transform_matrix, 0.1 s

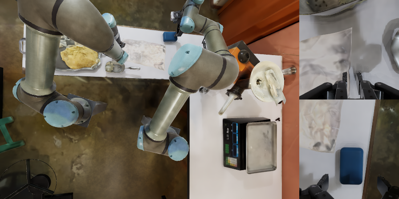R 745 -124 139, 0 1 -100, 91 41 0, 87. L 510 227 17, 0 -12 -99, 2 99 -12, 19. Camera 137 41 1051, 7 -16 -98, 32 -93 18
right matrix: -0.408 0.913 0.001 0.745 0.913 0.408 0.006 -0.124 0.005 0.003 -1.000 0.139; gripper: 0.087
left matrix: -1.000 0.018 -0.002 0.510 0.018 0.992 -0.122 0.227 -0.001 -0.122 -0.993 0.017; gripper: 0.019

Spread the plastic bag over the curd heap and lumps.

right matrix: -0.408 0.913 0.000 0.745 0.913 0.408 0.006 -0.124 0.005 0.003 -1.000 0.139; gripper: 0.088
left matrix: -1.000 0.018 -0.002 0.509 0.018 0.992 -0.121 0.233 -0.001 -0.121 -0.993 0.017; gripper: 0.000
